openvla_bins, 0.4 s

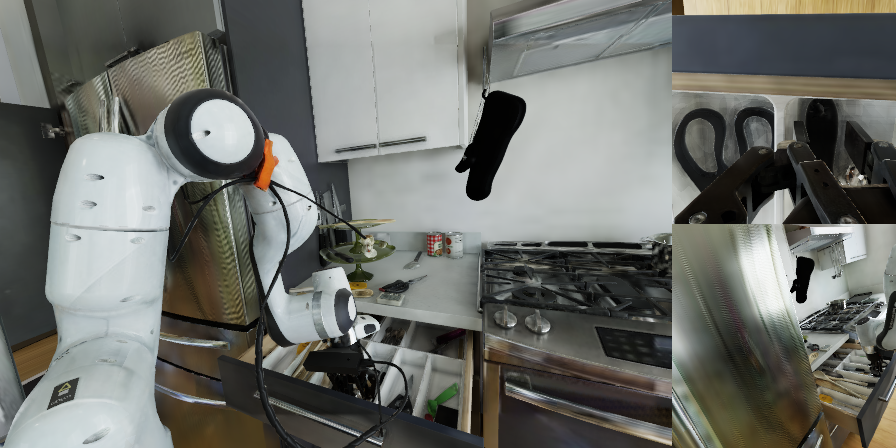R 60 441 664, 24 97 2, -85 20 48, 30. Camera 431, -9 -98 -17

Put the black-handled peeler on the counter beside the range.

128 137 129 128 128 128 88
